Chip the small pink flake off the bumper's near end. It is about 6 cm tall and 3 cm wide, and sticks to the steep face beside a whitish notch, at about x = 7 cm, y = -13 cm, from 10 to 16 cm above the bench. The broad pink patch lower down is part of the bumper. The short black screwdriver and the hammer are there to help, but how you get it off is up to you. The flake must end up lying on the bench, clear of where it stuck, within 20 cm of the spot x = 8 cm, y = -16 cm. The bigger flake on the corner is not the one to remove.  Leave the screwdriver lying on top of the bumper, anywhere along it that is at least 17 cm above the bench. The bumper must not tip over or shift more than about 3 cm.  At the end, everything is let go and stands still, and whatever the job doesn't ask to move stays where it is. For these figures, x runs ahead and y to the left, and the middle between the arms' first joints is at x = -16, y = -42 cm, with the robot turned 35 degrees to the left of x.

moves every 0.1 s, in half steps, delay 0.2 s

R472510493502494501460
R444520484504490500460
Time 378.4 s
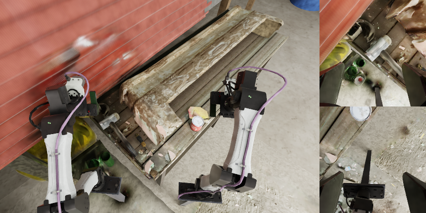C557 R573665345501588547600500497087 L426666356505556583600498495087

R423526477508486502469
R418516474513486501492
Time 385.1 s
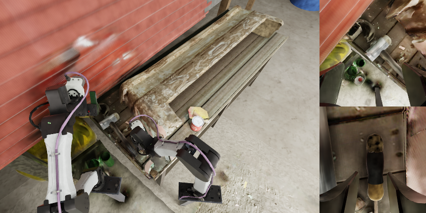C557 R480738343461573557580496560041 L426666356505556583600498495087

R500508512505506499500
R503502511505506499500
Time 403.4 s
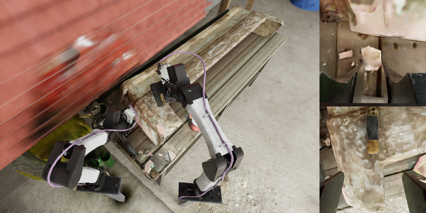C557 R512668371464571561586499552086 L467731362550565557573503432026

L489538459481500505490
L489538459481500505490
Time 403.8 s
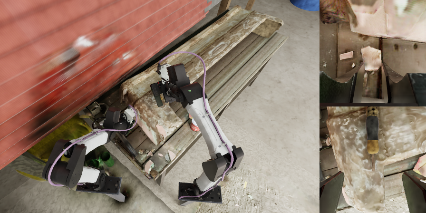C557 R512668371464571561586499552086 L467732362550565557573503432026

L493528468484500504490
L493520475486500504490
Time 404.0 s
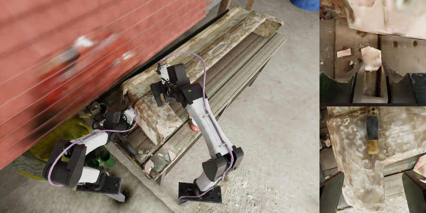C557 R512668371464571561586499552086 L467733361550566556573503432026

L495516481489500503490
L496510486494500503490
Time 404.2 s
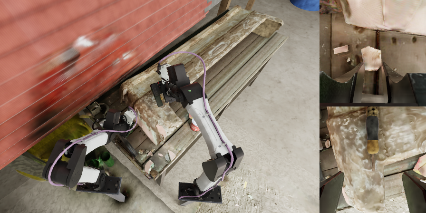C557 R512668371464571561586499552086 L466734359549568554573501432026

L499504493
L499502497
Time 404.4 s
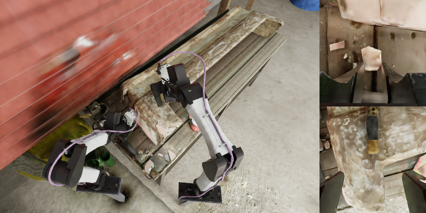C557 R512668371464571561586499552086 L466736358549570552573500431026

hold
L498498503
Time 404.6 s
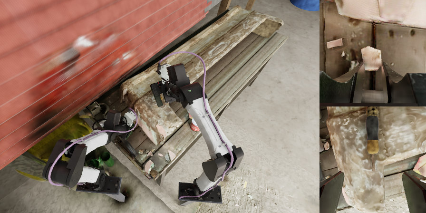C557 R512668371464571561586499552086 L466736357548571551573500431026

L500498504
L501498503
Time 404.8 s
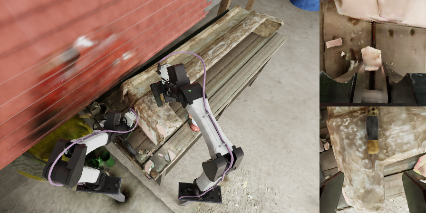C557 R512668371464571561586499552086 L466736357548571551573500431026

L501498503
L501498503
L501496503
L501496503
hold
L501498503
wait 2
L501498503501500498514
L501498503501500498514
L501498503501500498513
hold
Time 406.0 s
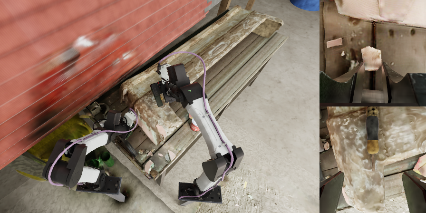C557 R512668371464571561586499552086 L466736357548572551573500431032

hold
hold
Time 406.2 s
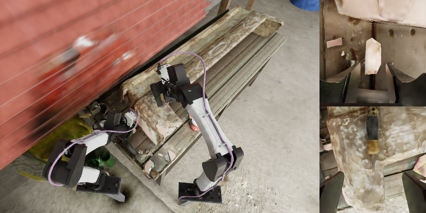C557 R512668371464571561586499552086 L466736357548572551573500431039

hold
L491466492
L479436481
L468406471
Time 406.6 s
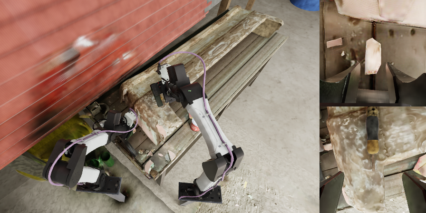C557 R512668371464571561586499552086 L466736357548572551573500432039

L463388468
L463386460496506500540
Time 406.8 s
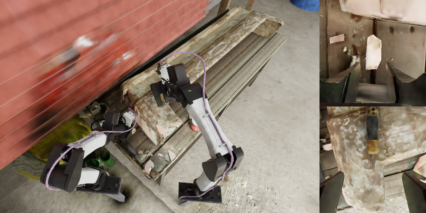C557 R512668371464571561586499552086 L464732355548571552574500433039

L459392447490506501540
L472432447487508502532
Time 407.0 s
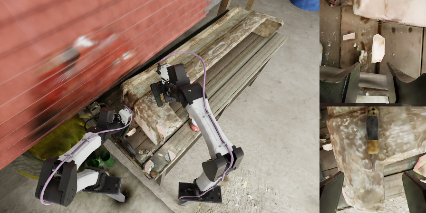C557 R512668371464571561586499552086 L461722355548568556575502434047

L489468455487508502509
L500498463487508502506
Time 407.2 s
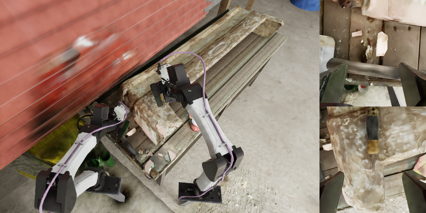C557 R512668371464571561586499552086 L456711354547567557575503434081

L500500475490506501500
L502492485496506500500
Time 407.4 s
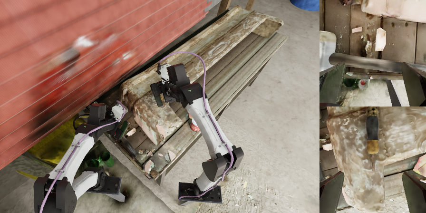C557 R512668371464571561586499552086 L456712351547569555575501434086

L502490488497506501500
L501488494
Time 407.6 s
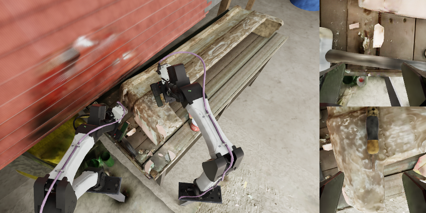C557 R512668371464571561586499552086 L456713350547571552574500433086

L501486498
L502488501
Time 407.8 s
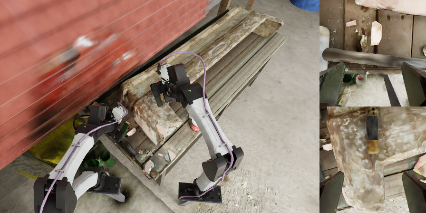C557 R512668371464571561586499552086 L456713349548572551573499432086

L501492503
L501496503
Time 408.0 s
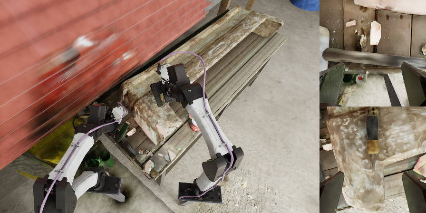C557 R512668371464571561586499552086 L456712349548572550573499431086

hold
hold
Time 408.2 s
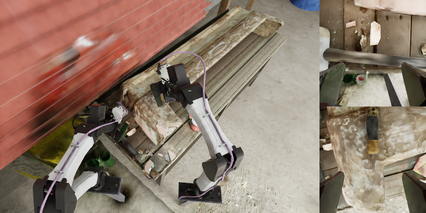C557 R512668371464571561586499552086 L456711349548571551573500431086

hold
hold
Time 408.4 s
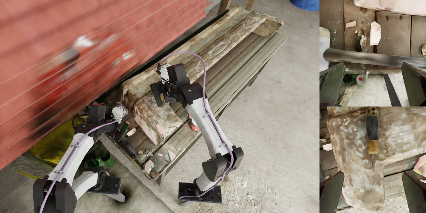C557 R512668371464571561586499552086 L456711349548571551573500431086

hold
hold
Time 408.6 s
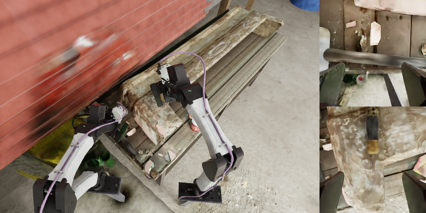C557 R512668371464571561586499552086 L456711349548571551573500431086

hold
hold
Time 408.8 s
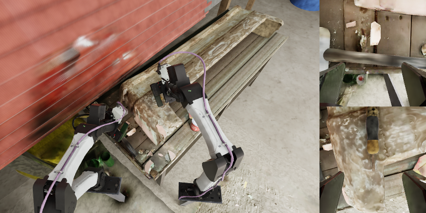C557 R512668371464571561586499552086 L456711349548571551573500431086

hold
hold
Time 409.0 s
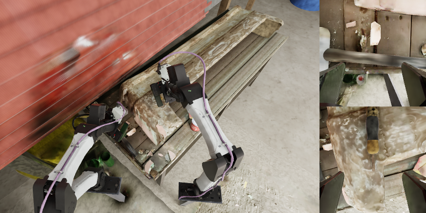C557 R512668371464571561586499552086 L456711349548571551573500431086

hold
hold
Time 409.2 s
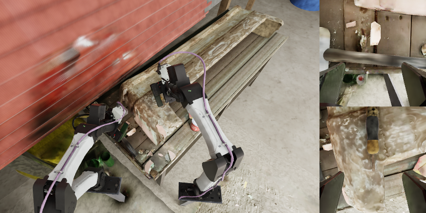C557 R512668371464571561586499552086 L456711349548571551573500431086

hold
hold
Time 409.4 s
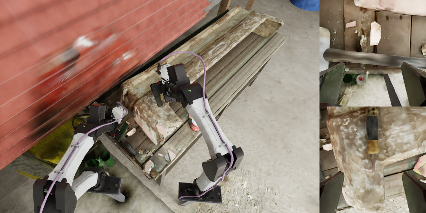C557 R512668371464571561586499552086 L456711349548571551573500431086

done
